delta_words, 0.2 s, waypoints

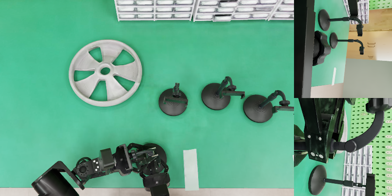R 1 871 135, -21 18 96, 98 -1 22, 16. L 8 816 129, 94 18 28, 28 -1 -96, 16. Camera 947, -1 93 36, 100 1 0

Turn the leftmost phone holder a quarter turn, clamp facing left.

R left 1 down 2 away 1 cw 18 tipleft 1 close 16 L left 1 down 3 away 4 cw 17 close 16
